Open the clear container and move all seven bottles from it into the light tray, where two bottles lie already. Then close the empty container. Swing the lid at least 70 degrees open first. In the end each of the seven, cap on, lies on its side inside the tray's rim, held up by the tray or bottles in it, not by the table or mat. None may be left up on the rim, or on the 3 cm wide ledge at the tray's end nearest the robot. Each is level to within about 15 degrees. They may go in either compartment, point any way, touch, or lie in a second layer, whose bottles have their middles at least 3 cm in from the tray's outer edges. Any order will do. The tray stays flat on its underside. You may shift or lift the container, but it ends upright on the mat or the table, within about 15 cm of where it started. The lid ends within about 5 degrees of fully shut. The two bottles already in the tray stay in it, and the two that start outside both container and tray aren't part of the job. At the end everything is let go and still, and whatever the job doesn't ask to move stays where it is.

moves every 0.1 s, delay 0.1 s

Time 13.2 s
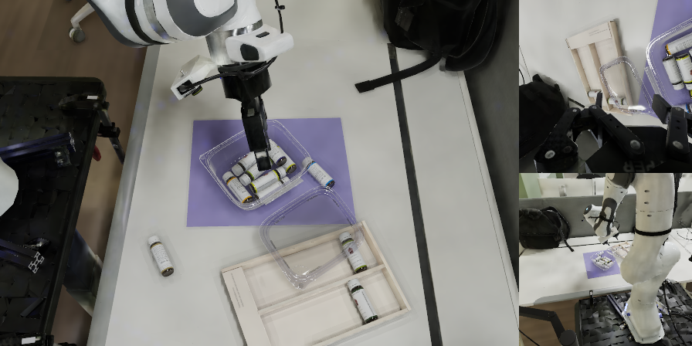C559 R501676362521583448502553585069e403544372

R507517527515524498500
R507517526515524498493
R508517526515524498500
R508517526515524498492
R509517526516524498500
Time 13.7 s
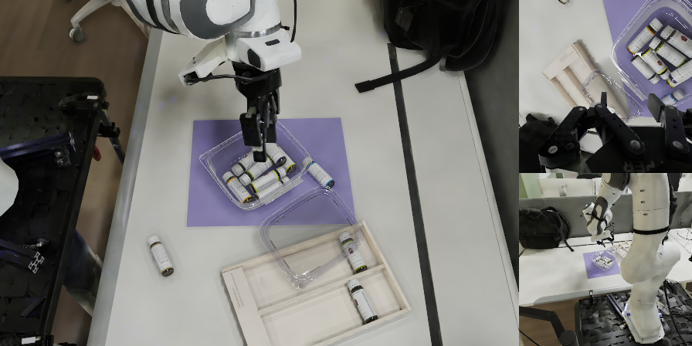C559 R501682371508591459530537588060e408546374

R509517527516524498482
R510517528517524497485
R511517528517524497488
R511517528517524496500
R511516527516523496500
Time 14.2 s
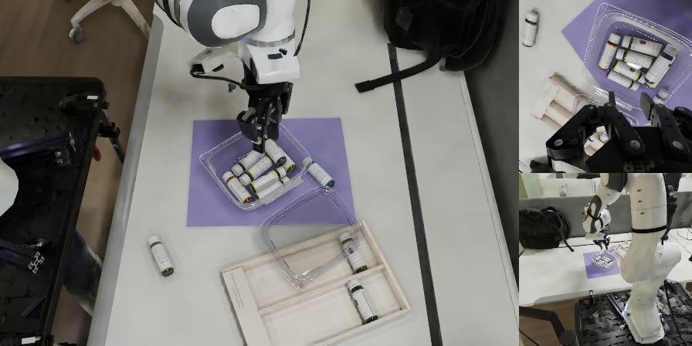C559 R501688380500597475556521580041e413549374

R511515525515521496500
R510512522513517497500
R510509519511515497500
R510507516509512497500
R510506515509511497500
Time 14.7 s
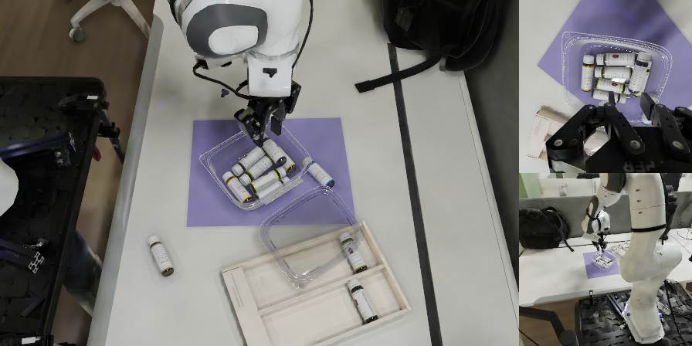C559 R501693387498599489574509567041e416551374

R510505513508510497500
R510505513508510497500
R509505513508510498500
R509504511507508498500
R509502509506506498500
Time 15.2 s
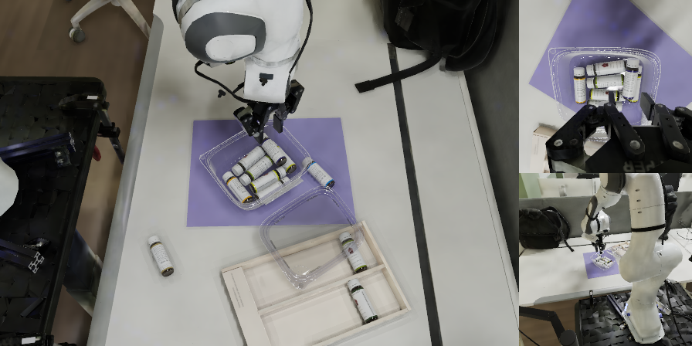C559 R502696390498600496581504559041e417552374

R509500507504504498500
R509499506504502498500
R509499505504502498500
R509499505503502498500
R508499503503501498500
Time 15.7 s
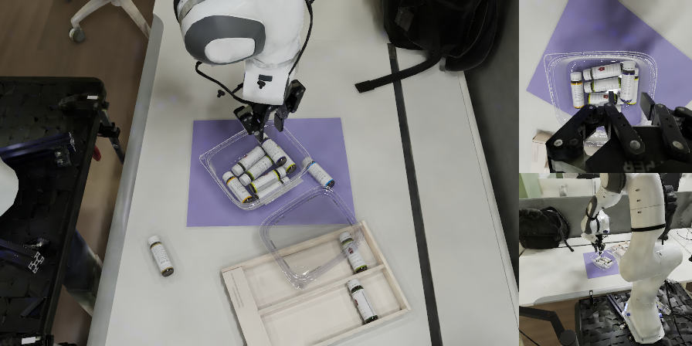C559 R502696392498600498583502556041e418553373

R505500502
R502501502
hold
hold
hold
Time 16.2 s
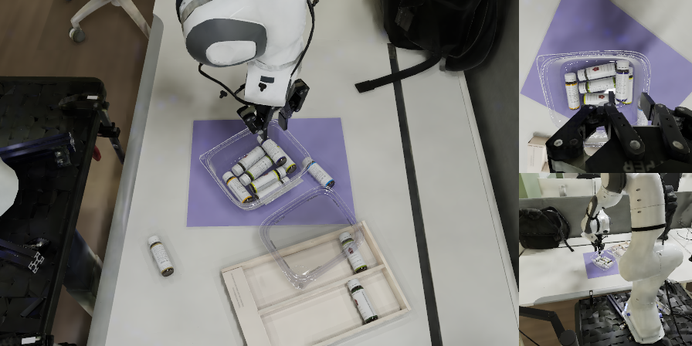C559 R504696392500600500584500554041e419553373

hold
hold
hold
R492503498
R485507497499499500500
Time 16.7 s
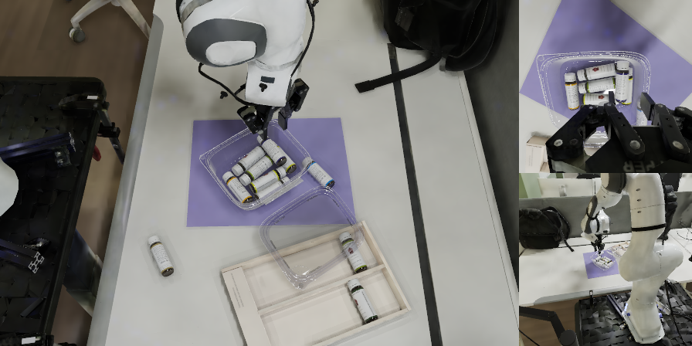C559 R504696393500600501583500555041e419553373

R473513496499498500500
R462518495499497500500
R459522496499497500500
R461523497499497500500
R470523498
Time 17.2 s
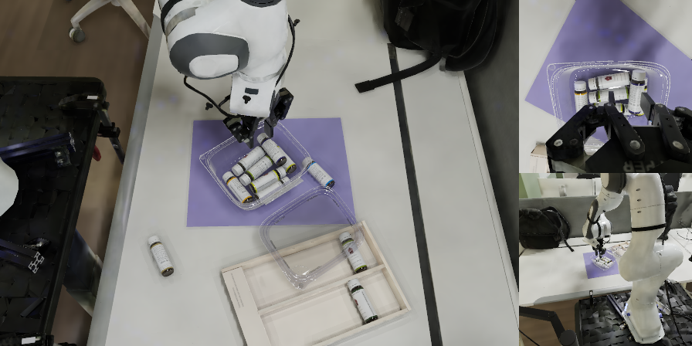C559 R496702392499600501582500557041e419553373

R478523498
R486522499
R490520500
R492515502
R493511503
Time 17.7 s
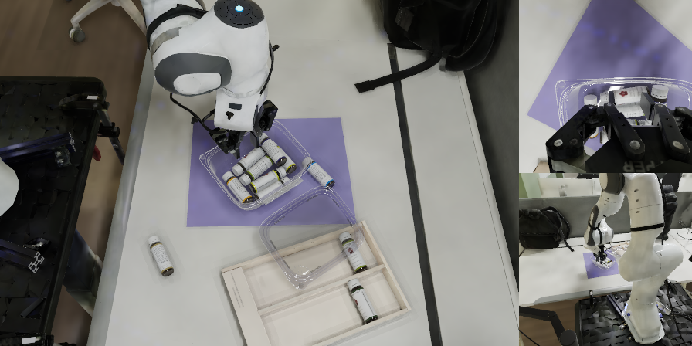C559 R490711391499600501582500558041e421555374

R493505507
R492502510
R491499515499499499500
R489499520
R487499523499500499500
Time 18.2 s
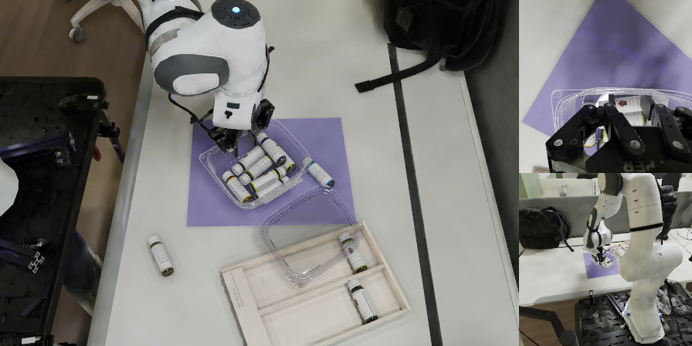C559 R489713395500600501580500560041e423557375

R485499527499500500500
R484499528
R484499528498500500500
R484498528
R484498527498500500500
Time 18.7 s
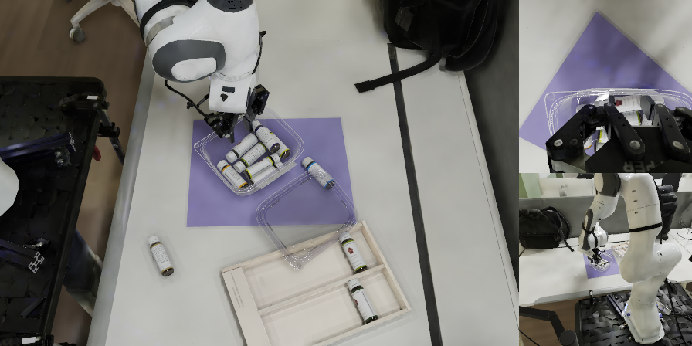C559 R487713404500600501579499561041e422557379

R487495520
R490492513
R493484505
R495477500
R501467498
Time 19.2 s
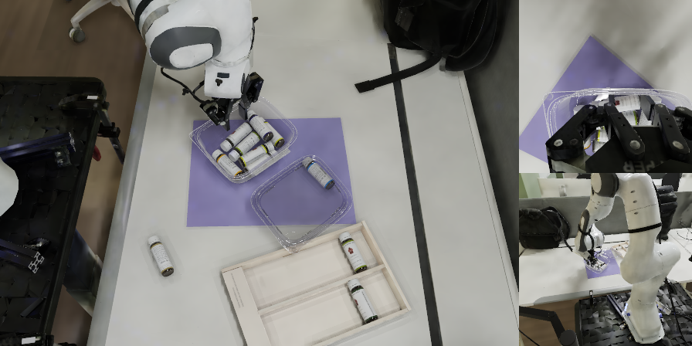C559 R485712411500600502578499562041e420556382

R505459496
R513462496499502502500
R518468496499503503500
R518477496499503503500
R510486497499502503500
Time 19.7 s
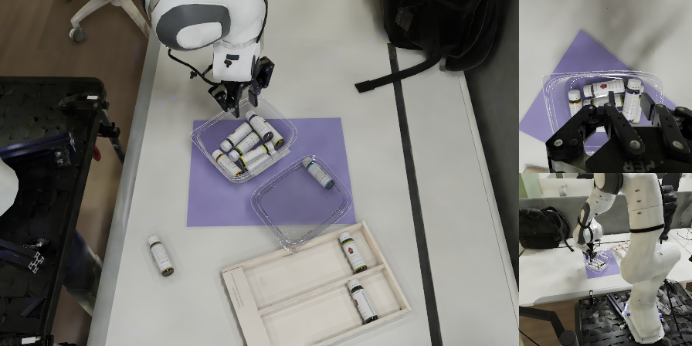C559 R491701411502600502579498561041e416552380

R507491499500501503500
R505493499500500503500
R506493500500500503500
R506494499499500504500
R504496500499501504500
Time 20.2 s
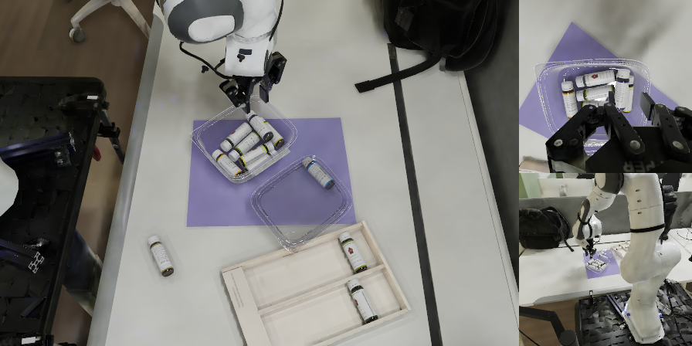C559 R496698410502600502580497560041e416552379

R504497500499501503500
R504497500499501503500
R504497500499501503500
R503497499499500503500
R501498499499500503500
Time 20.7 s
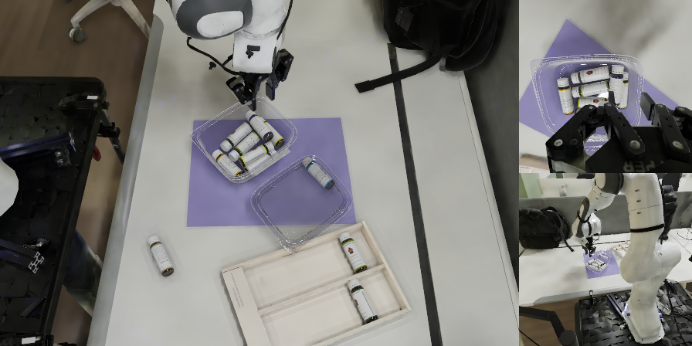C559 R499696411501600503580498560041e417553379

R499499499499500503500
R497500499499500503500
R496500499499500503500
R496500499499500503500
R496500499499500503500
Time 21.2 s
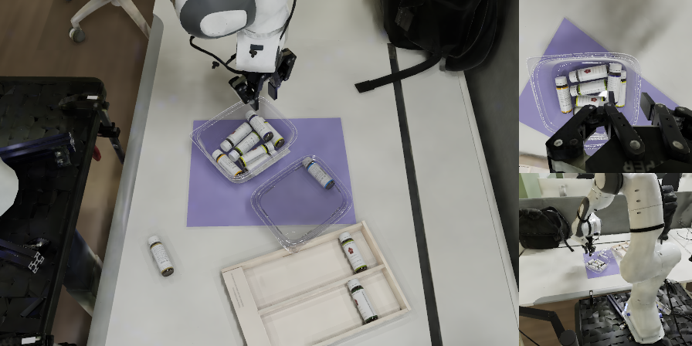C559 R500696411501600502580498560041e417553379

R497499499
hold
hold
hold
hold
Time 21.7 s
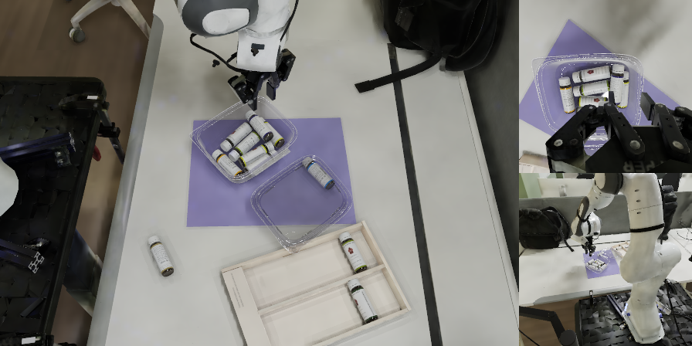C559 R499696411498600502580500560041e417553379

hold
R499507497500502500490
R498514494500504500490
R497522492500505500492
R497528491500506499500
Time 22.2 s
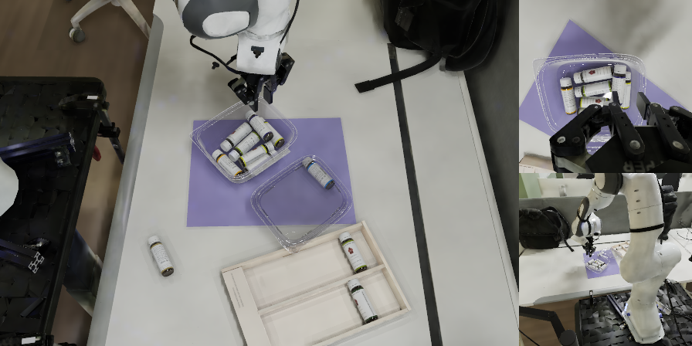C559 R498698410497600502581501559031e418554379

R500530493501505498500
R501529496500504497500
R501521498500503497500
R502516499500503497500
R504513500500502497500
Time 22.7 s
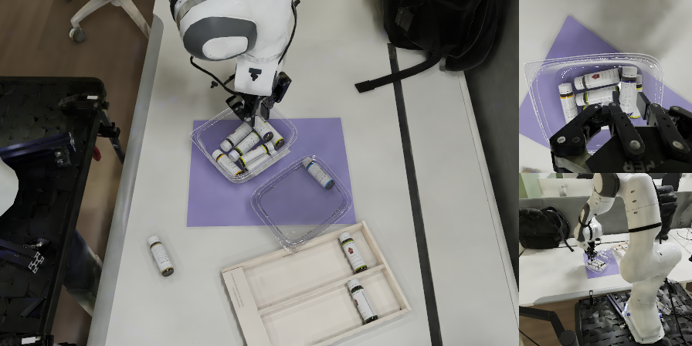C559 R496707408495600502582503557031e423558379

R504508500500502497500
R505508500500502497500
R505509501500502497500
R505509501500502497500
R505510501500502497500
